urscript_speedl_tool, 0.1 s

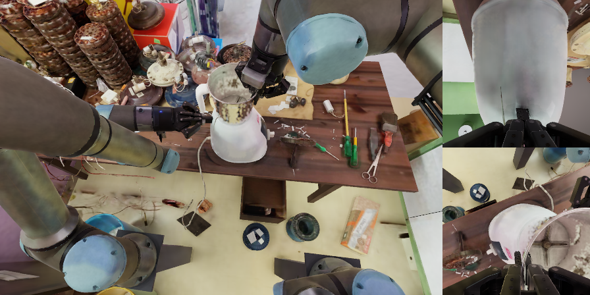R 64 433 350, -11 99 6, -87 -12 48, 5. L -68 560 371, 96 25 13, -13 0 99, 0. Camera 756, -5 90 43, 100 6 0

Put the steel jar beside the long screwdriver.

speedl(in_tool([-0.026, -0.001, 0.000, -0.01, 0.06, -0.40]), a=5) # right
rq_move(255) # right
speedl(in_tool([0.000, 0.000, 0.000, 0.00, 0.00, 0.00]), a=5) # left
rq_move(255) # left
